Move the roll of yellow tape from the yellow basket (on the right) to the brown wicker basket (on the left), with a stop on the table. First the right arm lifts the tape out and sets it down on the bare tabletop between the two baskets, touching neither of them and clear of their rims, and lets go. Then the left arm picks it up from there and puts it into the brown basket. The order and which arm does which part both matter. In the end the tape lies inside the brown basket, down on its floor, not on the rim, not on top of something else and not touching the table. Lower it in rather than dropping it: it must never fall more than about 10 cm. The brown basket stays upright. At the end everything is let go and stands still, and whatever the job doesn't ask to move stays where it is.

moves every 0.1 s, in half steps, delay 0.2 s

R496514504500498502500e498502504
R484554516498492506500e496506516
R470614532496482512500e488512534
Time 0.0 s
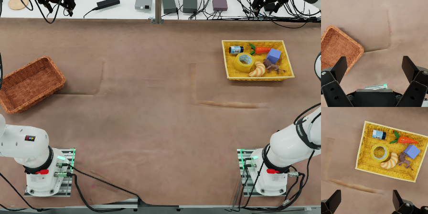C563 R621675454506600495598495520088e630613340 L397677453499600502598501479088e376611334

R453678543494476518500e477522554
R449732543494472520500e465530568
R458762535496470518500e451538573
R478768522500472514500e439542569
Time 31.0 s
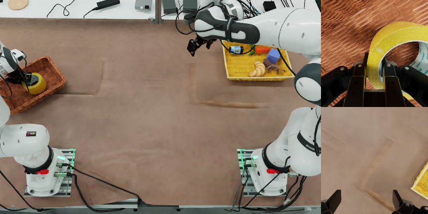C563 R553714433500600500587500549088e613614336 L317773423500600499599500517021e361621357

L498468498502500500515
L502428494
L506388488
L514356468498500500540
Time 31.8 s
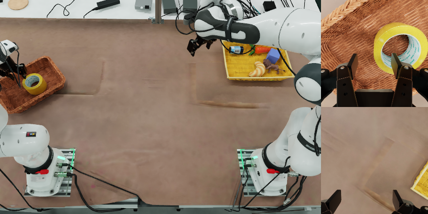C563 R553714433500600500587500549088e613614336 L315755425499600501599500515064e362615344

L537438440498496500506
L529468452
L521488462
L514496468494498502500
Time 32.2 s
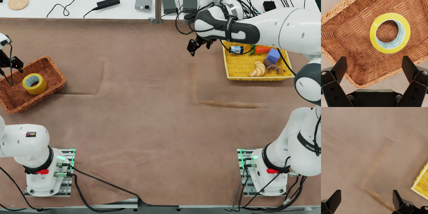C563 R553714433500600500587500549088e613614336 L319740420501600502599499515088e363610328

L512498470494498502500
L510498472494496502500
L510498474496496502500
L510496478
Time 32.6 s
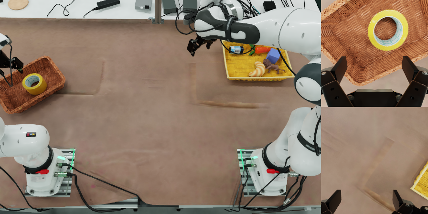C563 R553714433500600500587500549088e613614336 L319739418501600501599499515088e363610326

L510492484
L508492490
L504494496
hold
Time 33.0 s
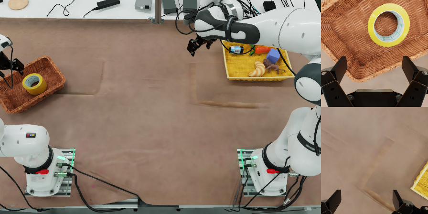C563 R553714433500600500587500549088e613614336 L321739416500600500599500516088e363609324

hold
L496502502
L496504504
L496504504
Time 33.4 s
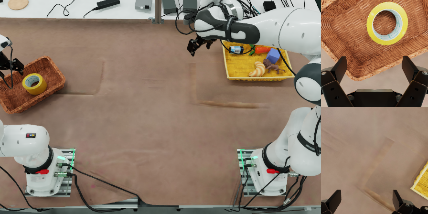C563 R553714433500600500587500549088e613614336 L321739415500600500599499516088e363609322

L496504504
L496504504
L496504504
L496504504
L496504504
L496502504
L496502504
L496502504
L496502504
L496502504
L496500504
L498500504
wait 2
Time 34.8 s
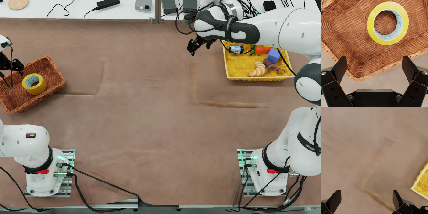C563 R553714433500600500587500549088e613614336 L321739415500600500599500516088e363609323

hold
hold
hold
hold
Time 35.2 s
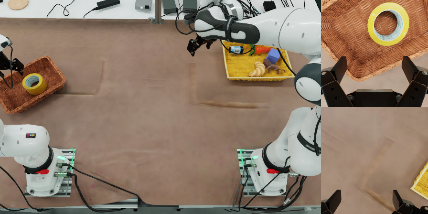C563 R553714433500600500587500549088e613614336 L321739415500600500599500516088e363609323

done
